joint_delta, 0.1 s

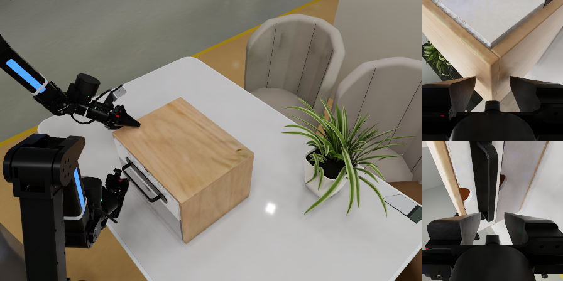R joints 43 118 22 70 15 -72, 302 -18 170, 77 44 -46, -51 -1 -86, 38. L joints -4 116 49 31 34 -36, 452 143 196, 64 -57 -52, 5 70 -71, 51. Camera 58 -623 956, 49 51 -71, 72 -69 -1

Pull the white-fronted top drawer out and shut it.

R462544535512475488499 L497509501486493497499
